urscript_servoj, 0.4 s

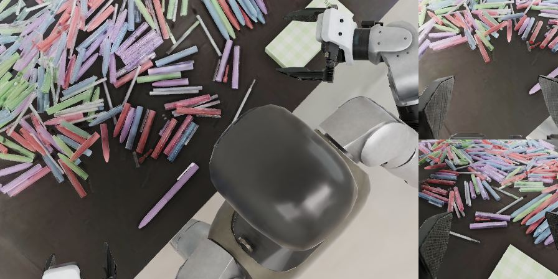R joints 29 -19 -50 -46 27 34 69, 167 -203 143, 74 56 -36, 60 -80 0, 82. L joints 32 39 63 -41 -29 49 -73, 159 255 143, 67 -46 -59, -55 -84 3, 77. Camera 38 99 1057, 12 -11 -99, -70 -71 0
servoj([0.5086, -0.3363, -0.8642, -0.7979, 0.4694, 0.5911, 1.2083]) # right
rq_move(0) # right
servoj([0.5522, 0.6825, 1.0969, -0.7212, -0.5123, 0.8613, -1.2795]) # left
rq_move(17) # left

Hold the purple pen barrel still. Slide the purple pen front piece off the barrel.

servoj([0.5078, -0.3537, -0.7352, -0.8567, 0.3897, 0.5773, 1.1905]) # right
servoj([0.6019, 0.7109, 1.0163, -0.6821, -0.5214, 0.7133, -1.2682]) # left
rq_move(19) # left
